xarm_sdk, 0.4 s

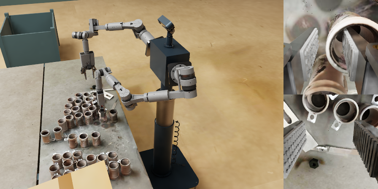R 499 -292 231, 0 -1 -100, 100 5 0, 48. L 476 -22 79, 0 0 -100, -7 -100 0, 26. Base. Camera 708 1475 1260, -27 -78 -56, -94 33 0
right.set_servo_cartesian([498.8, -292.0, 231.4, 179.8, 0.6, 92.8])
right.set_gripper_position(507)
left.set_servo_cartesian([475.9, -21.8, 79.2, 179.9, 0.0, -4.3])
left.set_gripper_position(269)
base.move(0.0, 0.0, 0.0)

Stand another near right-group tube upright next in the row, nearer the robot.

right.set_servo_cartesian([498.8, -292.1, 231.4, 179.8, 0.7, 92.8])
right.set_gripper_position(526)
left.set_servo_cartesian([476.7, -23.9, 79.6, 179.6, -0.2, -4.3])
left.set_gripper_position(0)
